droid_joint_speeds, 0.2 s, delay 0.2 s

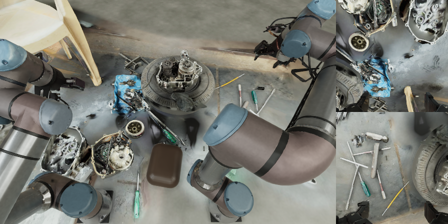R joints 52 -91 84 -95 -77 -12, 543 -478 426, 31 4 -95, 37 91 16, 87. L joints 71 -126 112 -102 -82 -16, 373 356 428, 46 -2 -89, 1 100 -1, 88. Camera -112 -13 980, 56 -2 -83, -1 -100 2

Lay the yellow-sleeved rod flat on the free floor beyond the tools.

[0.13, 0.57, -0.44, -0.01, -0.12, 0.47, 0.00, 0.00, 0.00, 0.00, 0.00, 0.00, 0.00, 0.00]
